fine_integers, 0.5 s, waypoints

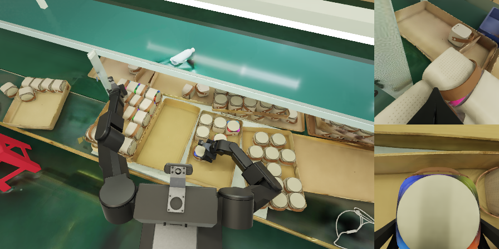R 382 -115 74, 13 53 -84, 97 -22 1, 83. L 740 452 202, 80 25 -54, 39 -90 17, 0. Camera -130 -40 1279, 50 3 -86, 6 -100 0
38217,-11463,7420,-21253,-17007,-6394,8344,73964,45230,20183,-26361,-6741,-14814,0

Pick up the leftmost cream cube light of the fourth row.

38049,-11437,6676,-21315,-16922,-6202,4276,73478,45425,19257,-26518,-6784,-14536,0
